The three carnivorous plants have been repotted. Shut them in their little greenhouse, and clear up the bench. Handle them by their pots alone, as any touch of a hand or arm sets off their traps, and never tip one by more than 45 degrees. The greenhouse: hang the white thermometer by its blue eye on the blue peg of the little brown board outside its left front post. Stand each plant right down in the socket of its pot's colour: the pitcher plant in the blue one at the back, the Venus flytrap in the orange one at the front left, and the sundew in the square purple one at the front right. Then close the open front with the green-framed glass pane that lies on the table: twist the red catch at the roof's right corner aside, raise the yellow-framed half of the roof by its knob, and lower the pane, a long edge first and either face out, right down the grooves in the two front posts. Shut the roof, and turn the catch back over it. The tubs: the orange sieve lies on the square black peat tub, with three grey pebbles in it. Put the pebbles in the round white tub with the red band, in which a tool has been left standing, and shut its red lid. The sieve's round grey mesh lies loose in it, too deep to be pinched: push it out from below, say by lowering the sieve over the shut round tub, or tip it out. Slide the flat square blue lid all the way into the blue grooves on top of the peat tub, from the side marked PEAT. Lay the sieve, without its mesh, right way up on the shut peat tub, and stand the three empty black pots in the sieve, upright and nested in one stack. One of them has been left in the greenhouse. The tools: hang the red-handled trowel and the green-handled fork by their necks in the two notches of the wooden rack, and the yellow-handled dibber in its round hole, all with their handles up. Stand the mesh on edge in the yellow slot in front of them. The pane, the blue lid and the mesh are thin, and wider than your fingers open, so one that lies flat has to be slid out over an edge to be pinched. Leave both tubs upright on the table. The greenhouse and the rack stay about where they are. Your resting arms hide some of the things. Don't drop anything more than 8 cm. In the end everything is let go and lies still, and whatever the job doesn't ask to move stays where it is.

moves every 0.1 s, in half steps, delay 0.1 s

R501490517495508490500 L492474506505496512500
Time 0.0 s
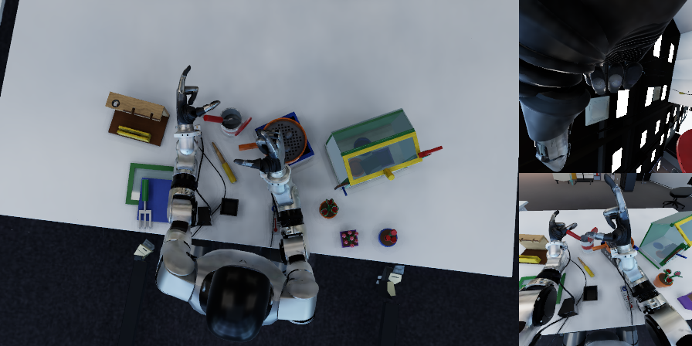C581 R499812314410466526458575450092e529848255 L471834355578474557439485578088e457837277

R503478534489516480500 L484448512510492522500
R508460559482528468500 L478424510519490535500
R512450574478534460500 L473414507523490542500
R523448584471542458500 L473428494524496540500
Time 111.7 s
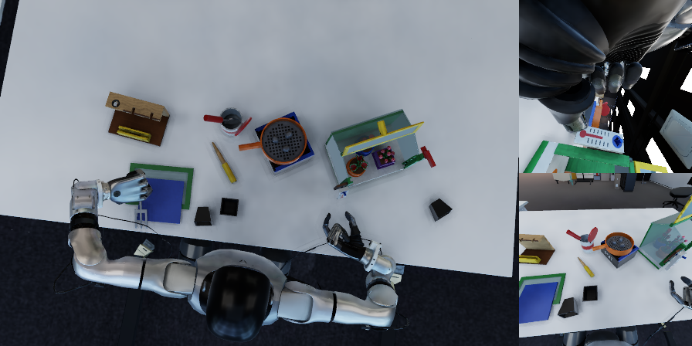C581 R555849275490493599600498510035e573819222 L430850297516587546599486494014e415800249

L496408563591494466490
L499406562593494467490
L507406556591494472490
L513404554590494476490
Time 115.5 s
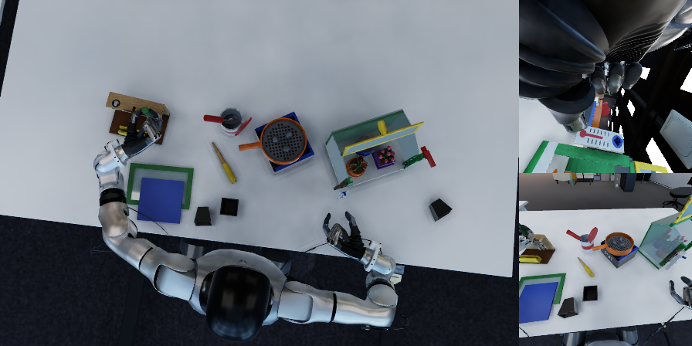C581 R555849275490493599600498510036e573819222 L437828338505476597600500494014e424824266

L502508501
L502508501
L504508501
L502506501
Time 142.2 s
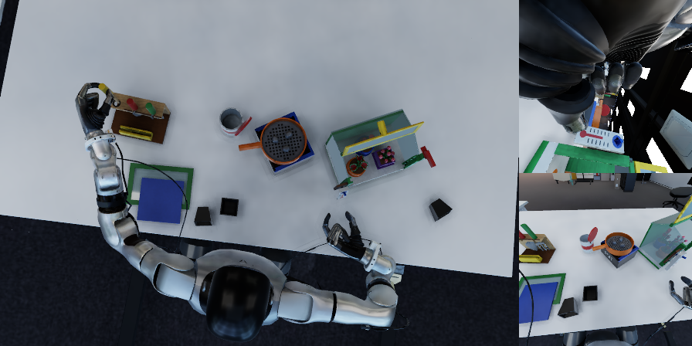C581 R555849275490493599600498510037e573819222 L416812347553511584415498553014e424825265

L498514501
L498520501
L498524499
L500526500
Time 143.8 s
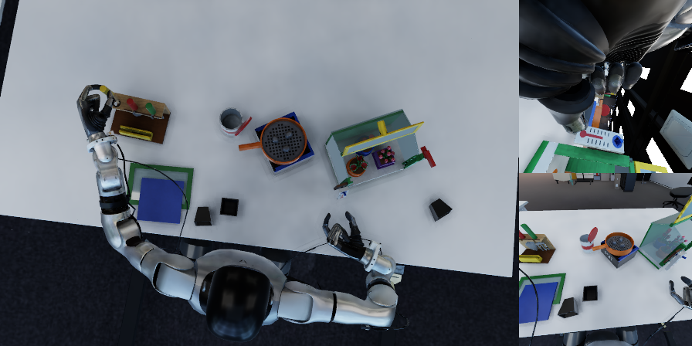C581 R555849275490493599600498510037e573819222 L415815347552507585415496553014e425828264

L501474498
L502474499
L506472500506504500490
L506472502508504500490
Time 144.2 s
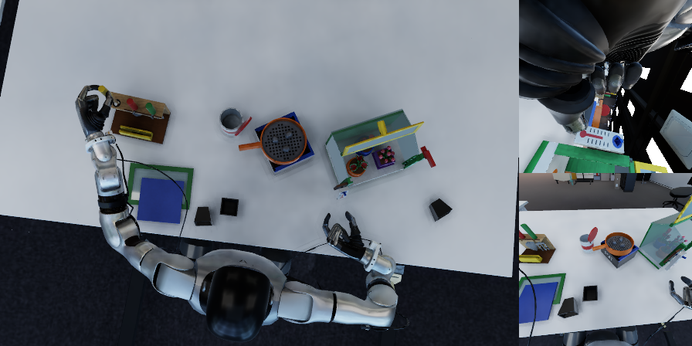C581 R555849275490493599600498510037e573819222 L414815347551511585415498552014e424826264

L504474501508502500490
L504474501508502500490
L502476499508502502490
L502480499506502500490
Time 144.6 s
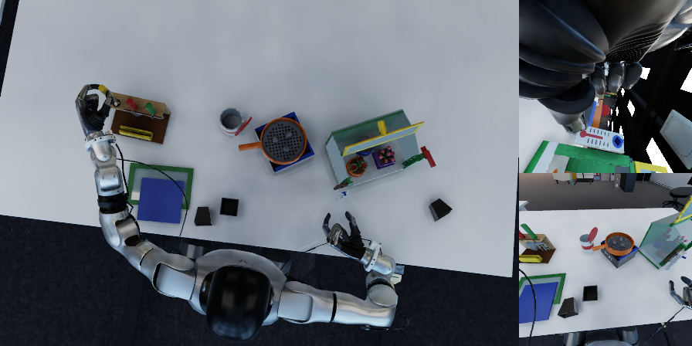C581 R555849275490493599600498510037e573819222 L415814347552511585415498553014e424826264

L502486499
L502492501
L502496501
hold
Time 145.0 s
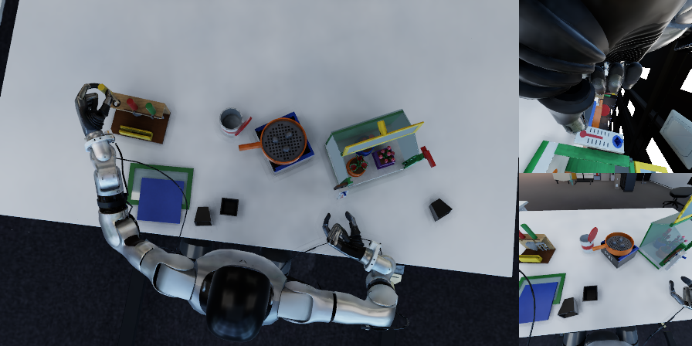C581 R555849275490493599600498510037e573819222 L415812347553509585415497553014e424826264

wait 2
L506502502501500502490
L511504505
L509512505
L505522504
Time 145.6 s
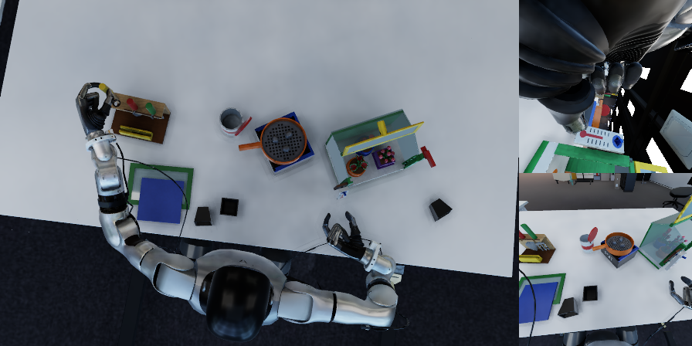C581 R555849275490493599600498510037e573819222 L416812347553508584416496553014e424826264

L501524502
L499528502
L498522501
L498516499
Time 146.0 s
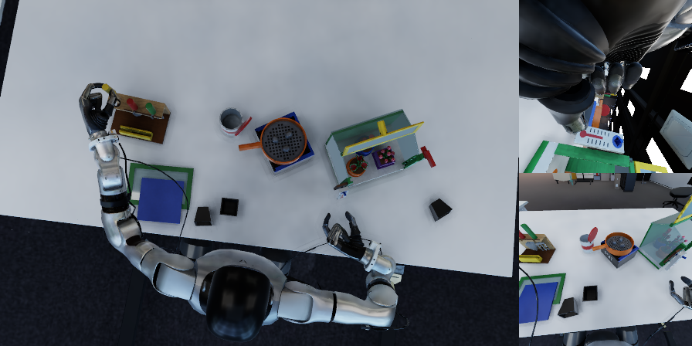C581 R555849275490493599600498510037e573819222 L417814347553507584416496554014e425827264

L498510499
L498510499
L499508502
L499508502
L500508500
L500508500
L500508500
L500508500
L500506500
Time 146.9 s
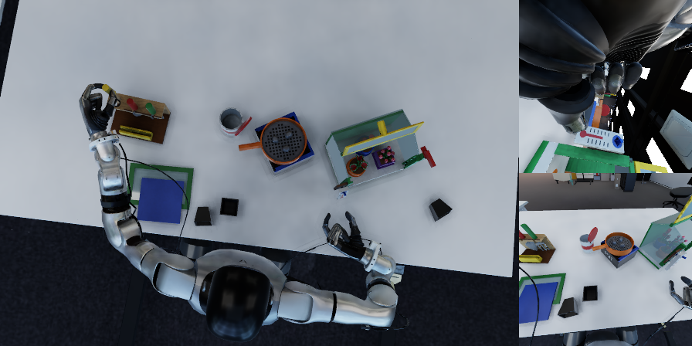C581 R555849275490493599600498510037e573819222 L417815347553507584416495553014e425828264

L500506500
L500506500
L500506500
L500496500
L500484500
L500476500
L500470500
L501470498
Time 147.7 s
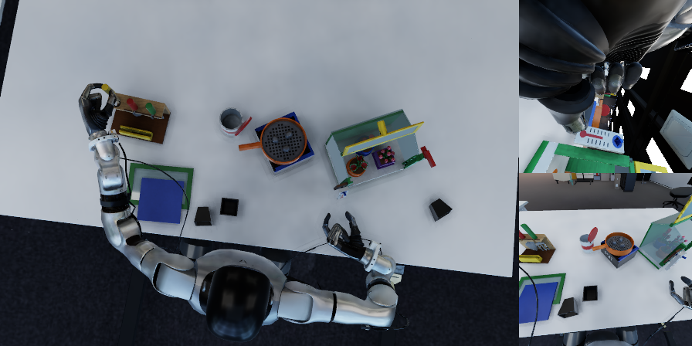C581 R555849275490493599600498510037e573819222 L416815348552511585415497553014e425827265

L502472499506502502490
L504472499508502502490
L502474501508502500490
L504474501508502500490
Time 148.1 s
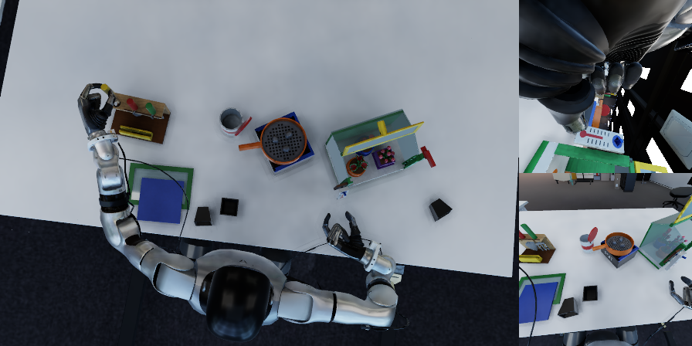C581 R555849275490493599600498510037e573819222 L416814347552512585415497552014e424826265

L502476501508502500490
L502482499506500500490
L501486498
L500490500
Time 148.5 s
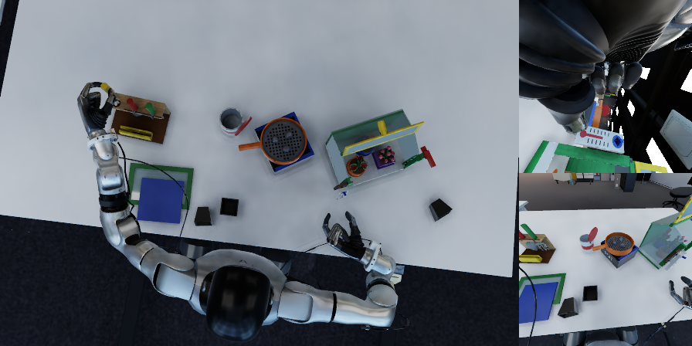C581 R555849275490493599600498510037e573819222 L417812348552510585415496553014e424826265

hold
hold
hold
hold
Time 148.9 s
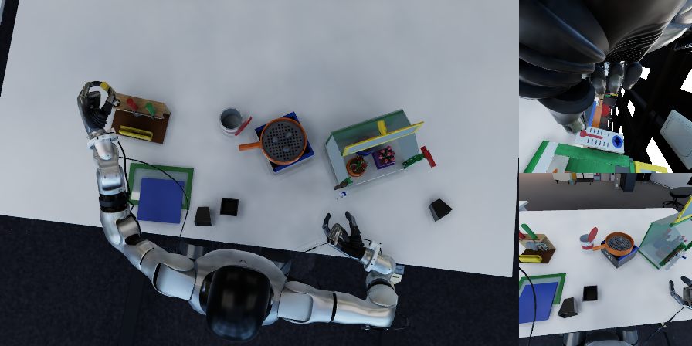C581 R555849275490493599600498510037e573819222 L417811348552509585415495553014e424825265

hold
L492504493499500502490
L483506487497500503490
L485510487
L494512492
L501516496
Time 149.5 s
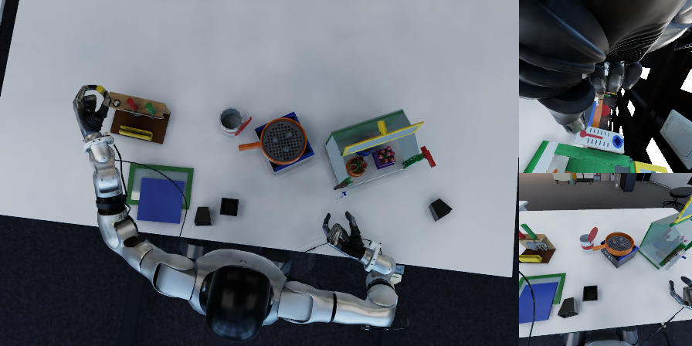C581 R555849275490493599600498510037e573819222 L414813346551511585415495552014e423826263

L502522499
L504514501
L502508501
L500506500
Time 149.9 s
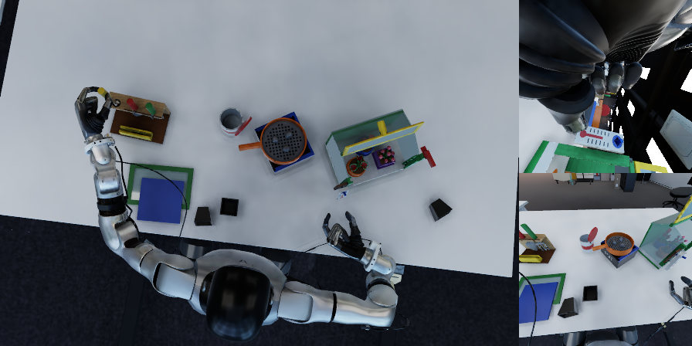C581 R555849275490493599600498510037e573819222 L414815346552510585415496553014e423827262

L502506501
L502506501
L502506501
L502504499
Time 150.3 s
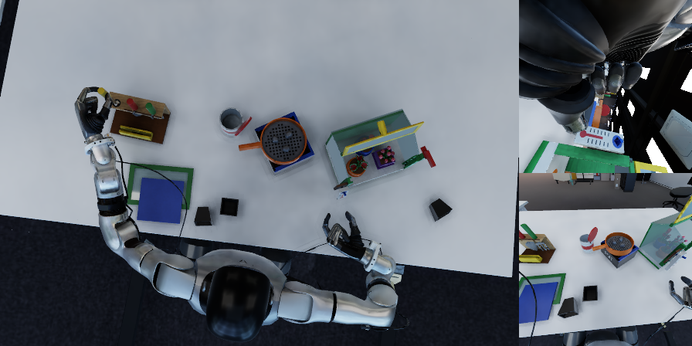C581 R555849275490493599600498510037e573819222 L414815346552510585415495553014e424827262

hold
hold
hold
hold
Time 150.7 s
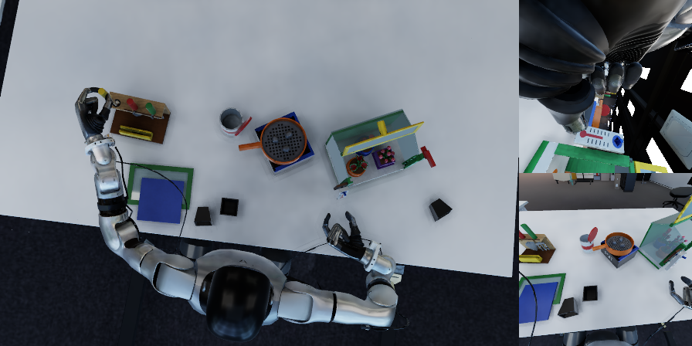C581 R555849275490493599600498510037e573819222 L414816346552511585415495553014e424828262

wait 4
L499518502
L503536503
L501546504
L499548504
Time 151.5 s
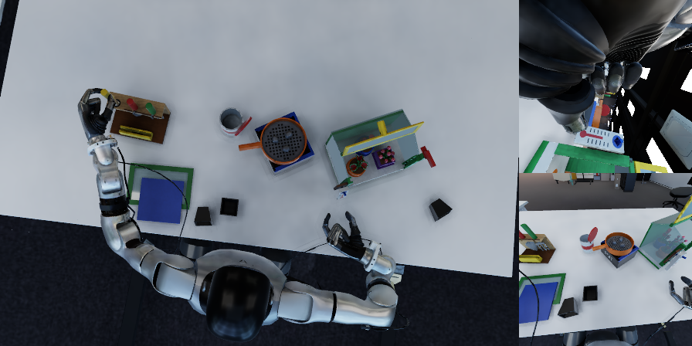C581 R555849275490493599600498510037e573819222 L415820346553510584415496553014e424829262

L498546501
L498544501
L498538501
L498534501
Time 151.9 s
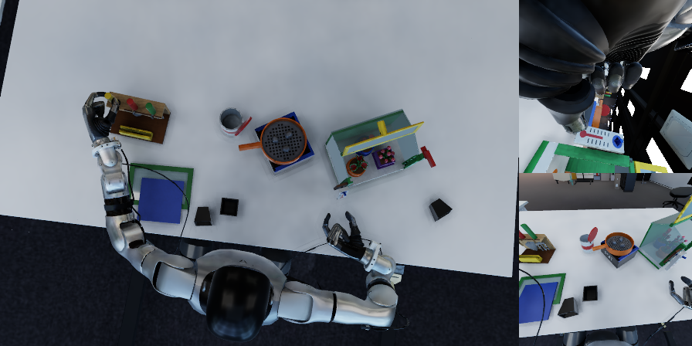C581 R555849275490493599600498510037e573819222 L415828346552510585415496553014e426832261

L500522500
L500510500
L500504500499500502525
L500504500499500502525
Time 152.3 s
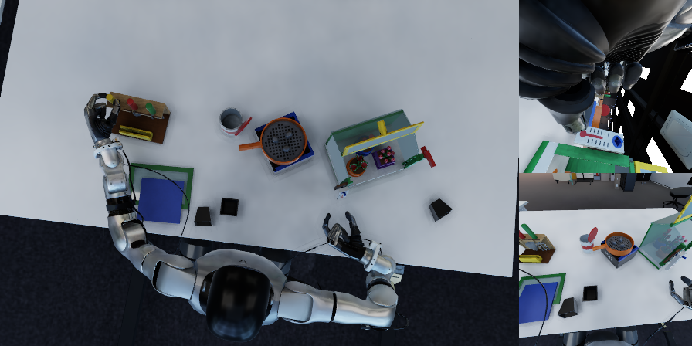C581 R555849275490493599600498510037e573819222 L415831346552510585415495553015e427834261

L500504500499500502517
hold
hold
hold
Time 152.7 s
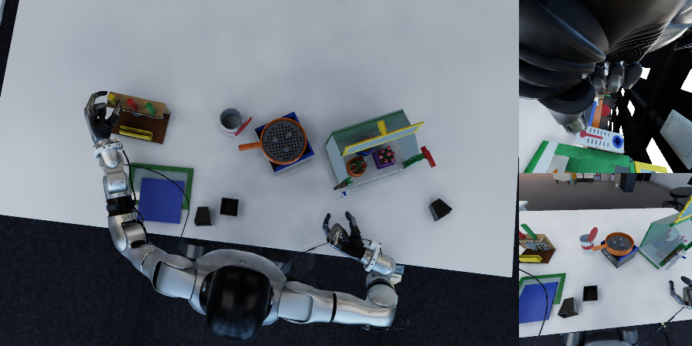C581 R555849275490493599600498510037e573819222 L415831346552511585415495553030e427834261

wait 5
L490496485
L480492469
L477480458502502499500
L481472459503506497500
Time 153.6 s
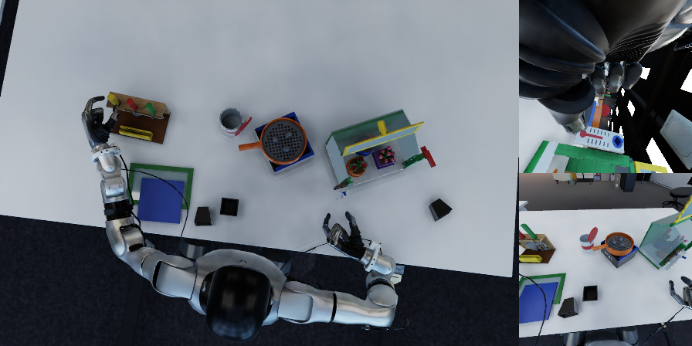C581 R555849275490493599600498510037e573819222 L412833343551513585415495552031e425834258

L505468460504520495500
L528464460502534494500
L567460461499554502500
L597454461499568510500
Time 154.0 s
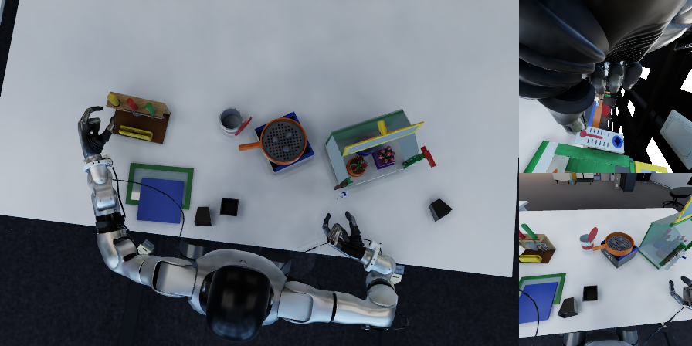C581 R555849275490493599600498510037e573819222 L414830335563514577423497564031e422832251

L622454469498574522500
L634458475495574530500
L645470482493570540500
L646478484493568546500
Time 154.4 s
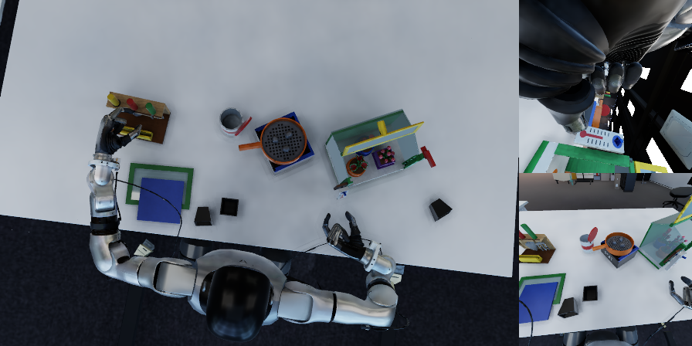C581 R555849275490493599600498510037e573819222 L435822330586526543458490590031e419827251

L647490489493562552500
L644498492492556556500
L642510493493550558500
L637518496494544563500
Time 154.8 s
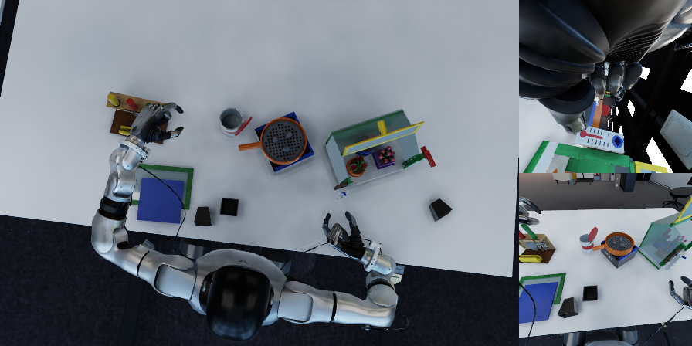C581 R555849275490493599600498510037e573819222 L463817329584553508501483599031e421818262

L635530495497536568500
L634542497498532572500
L628552496503522574500
L621552498508516573500
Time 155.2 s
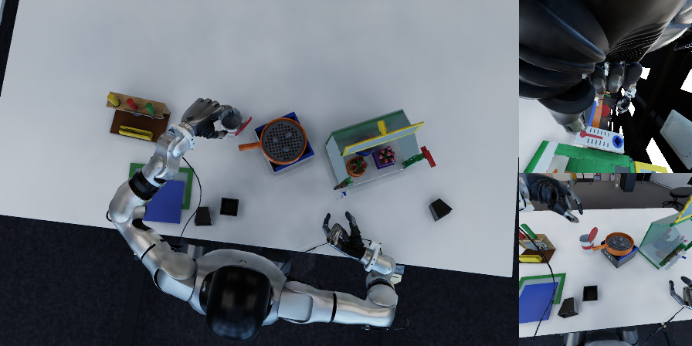C581 R555849275490493599600498510037e573819222 L490819327556582490534488593031e433811278

L596554501511502568500
L579554502513494562500
L558548500515490550500
L543538502515486540500
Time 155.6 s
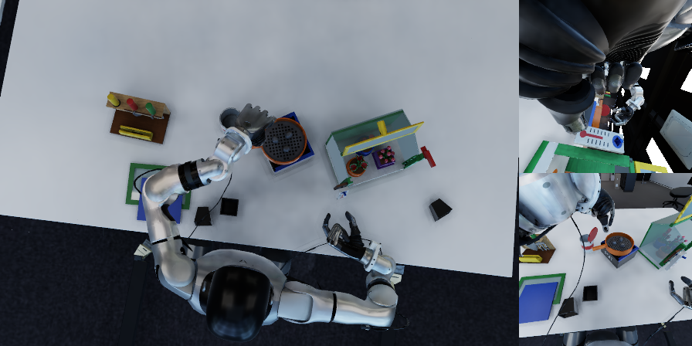C581 R555849275490493599600498510037e573819222 L510829324519598493544498590031e453806287

L523524507513484527500
L517514507511486518500
L506502508508490509500
L502494507505494504500
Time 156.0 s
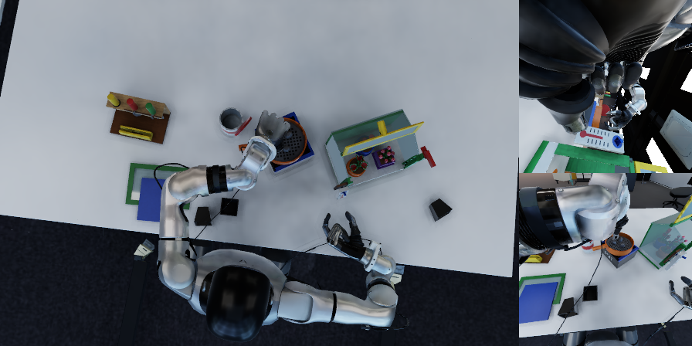C581 R555849275490493599600498510037e573819222 L516835323502600498540501592031e463805288

L500488508504496499500
L502488507
L502486507
L502486507
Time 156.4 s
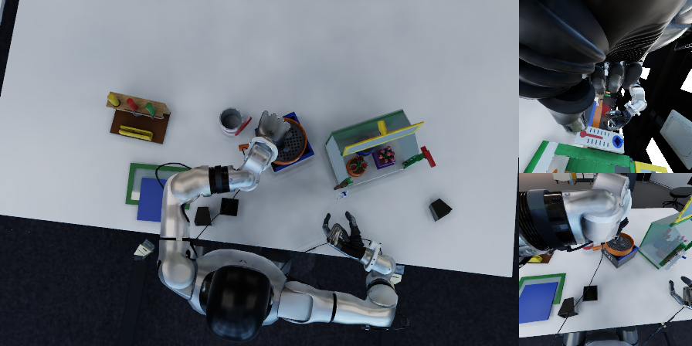C581 R555849275490493599600498510037e573819222 L516836323500600499539501592031e464805288

L503490505
L501494502
L502494501
L502496501
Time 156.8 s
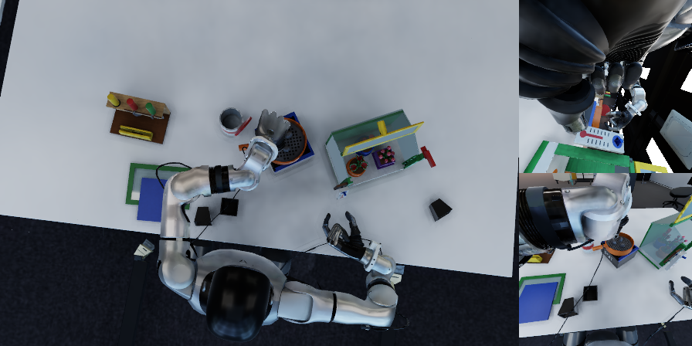C581 R555849275490493599600498510037e573819222 L516835324501600500538499592031e465804288

hold
hold
hold
L501518498
L501534498
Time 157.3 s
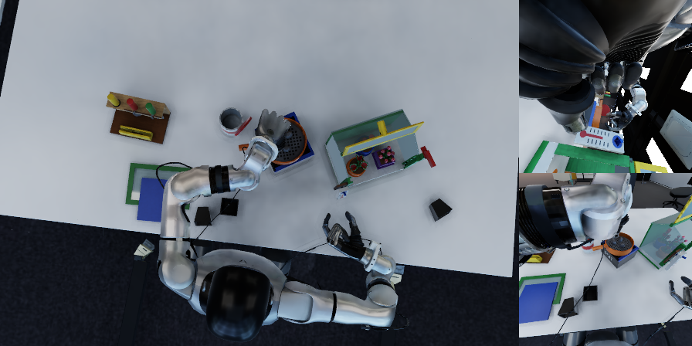C581 R555849275490493599600498510037e573819222 L516834324501600501538499593031e465805288

L501546498
L500548500
L500542500
L498538501
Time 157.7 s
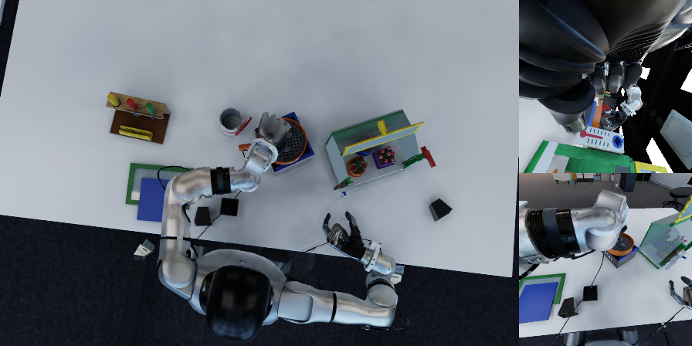C581 R555849275490493599600498510037e573819222 L516841323502600500538499592031e465808288

L498524501
L498512499
L498506499
L498506499
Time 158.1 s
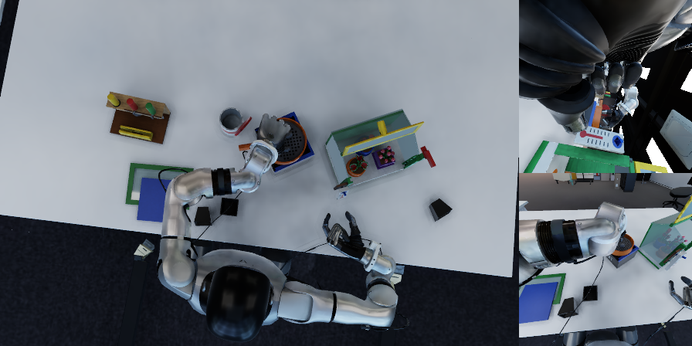C581 R555849275490493599600498510037e573819222 L516845324502600501538498592031e465811288

L498504499499500502475
L498506499499500502475
L498504499499500502491
hold
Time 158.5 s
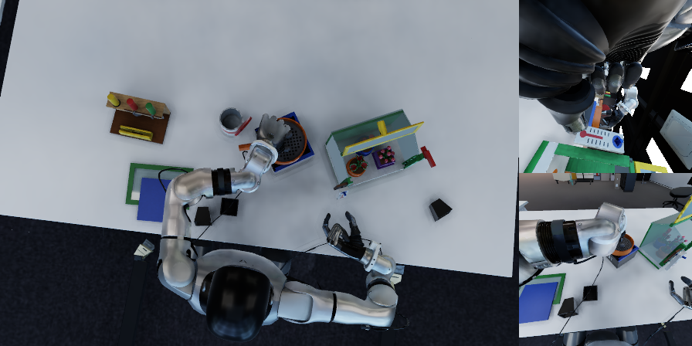C581 R555849275490493599600498510037e573819222 L516845324502600501538498592015e465811288

hold
hold
L499502498499500502506
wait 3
L498482499
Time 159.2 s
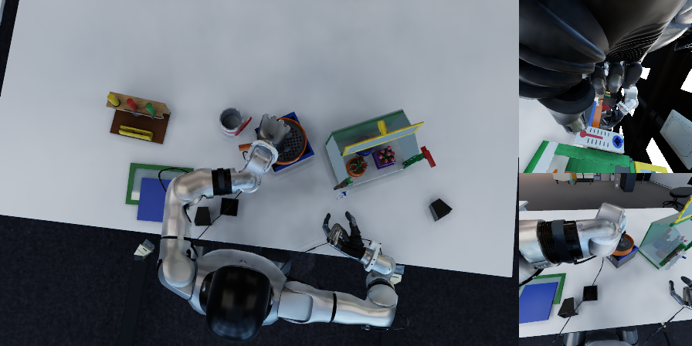C581 R555849275490493599600498510037e573819222 L516845324501600502538498592015e465810288

L498460499
L494444507498500499500
L490438514498502501500
L468432530493502504500
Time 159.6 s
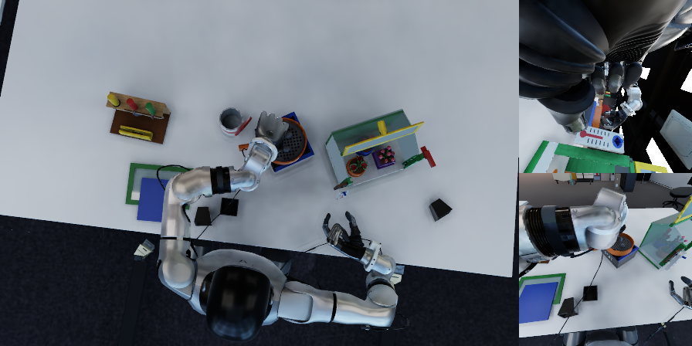C581 R555849275490493599600498510037e573819222 L514839324499600500537500593015e464806288

L449424546492502506500
L435434552494500500500
L439448545495504496500
L444474536499504489500
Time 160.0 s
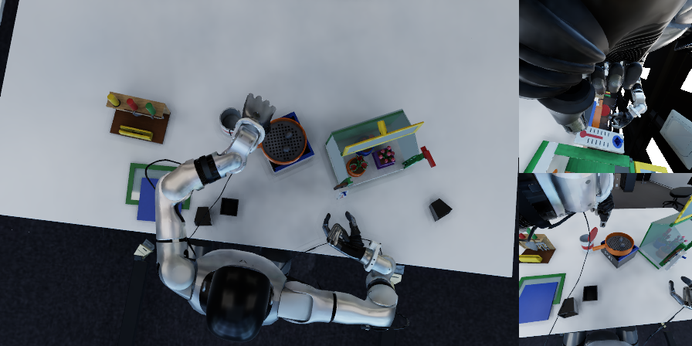C581 R555849275490493599600498510037e573819222 L505828332495600496536505593015e459800288

L445490532502504486500
L452518521507508483500
L459536511507514483500
L473544500506516487500
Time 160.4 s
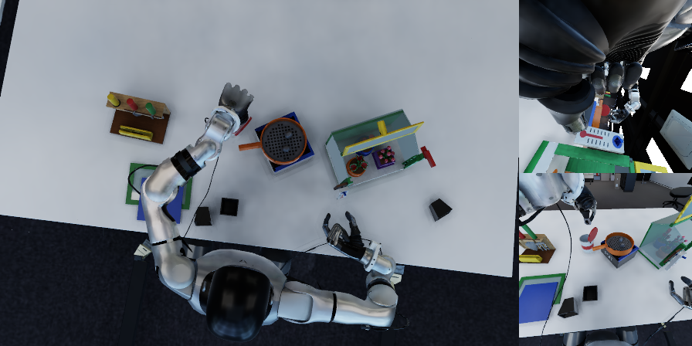C581 R555849275490493599600498510037e573819222 L493831338501600496537504593015e451802287

L485542496505518491500
L497536495504514493500
L502530499506510495500
L506522502505504497500
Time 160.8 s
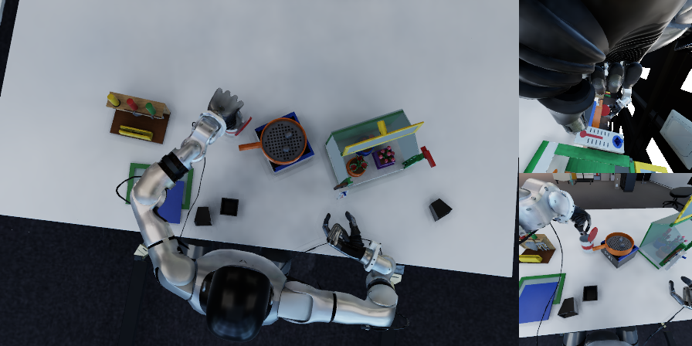C581 R555849275490493599600498510037e573819222 L488840337504600496543502590015e444807285

L505518504
L506508502
L503498503
L503494503503502497517
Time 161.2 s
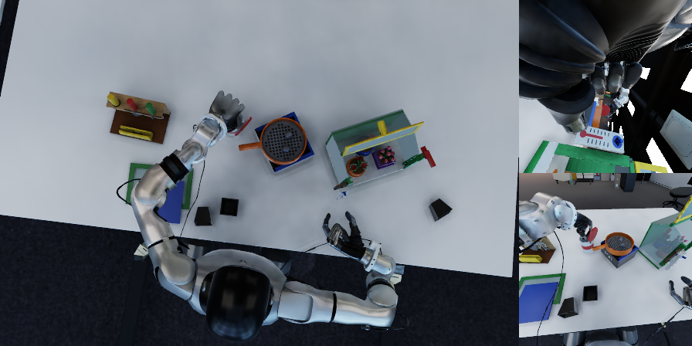C581 R555849275490493599600498510037e573819222 L488844337504600496545502589015e444809285

L503492503503502497517
L503492503503502497509
L503492503
L503492503
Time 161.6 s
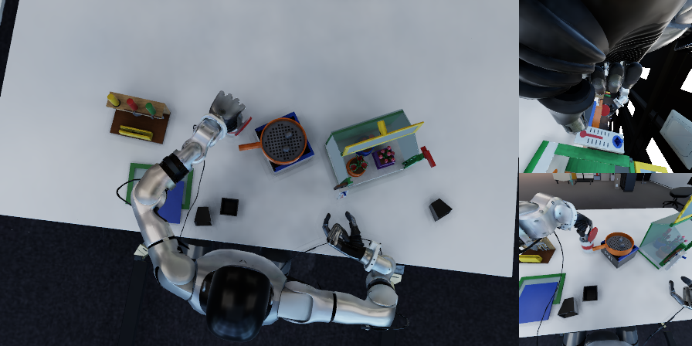C581 R555849275490493599600498510037e573819222 L489844337504600497545501589023e444809285

L501494502
L501496502
hold
hold
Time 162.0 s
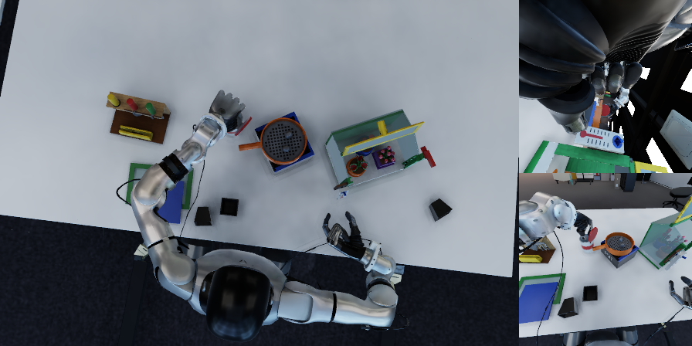C581 R555849275490493599600498510037e573819222 L489844337505600498546500589023e444809285

hold
hold
L501480498
L500460500
L502448499
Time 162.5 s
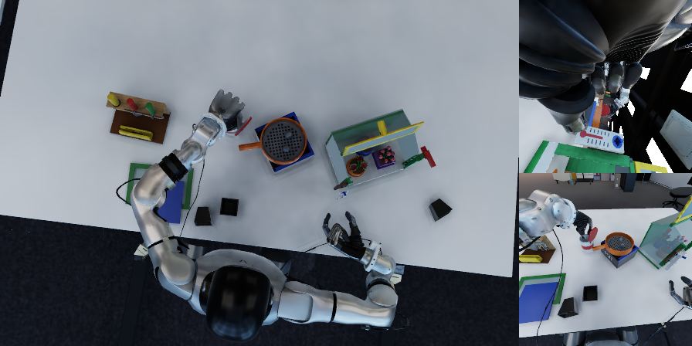C581 R555849275490493599600498510037e573819222 L489842338505600498545499589023e444808285

L506448495498504501500
L522442490493516508500
L539434486490528514500
L559446476492538514507
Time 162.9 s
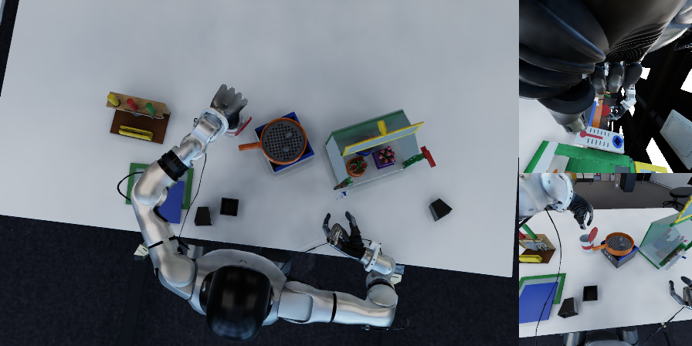C581 R555849275490493599600498510037e573819222 L492831337502600497551501586023e447803286

L563462468494542513507
L575490455496546507505
L588506447498552501500
L585528444494552492500
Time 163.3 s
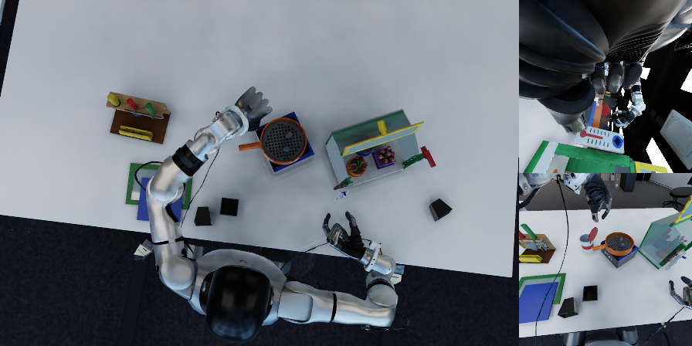C581 R555849275490493599600498510037e573819222 L505824330495600495572507569028e456799287

L580536446494550486500
L564540452492540483500
L552540459492534485500
L536532471493524488500
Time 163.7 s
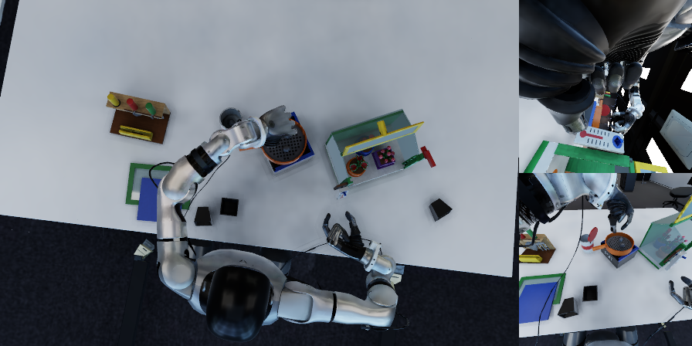C581 R555849275490493599600498510037e573819222 L518830321501600492589502546028e461802288

L525524480493518490500
L511514491495510494500
L504508495
L501504498
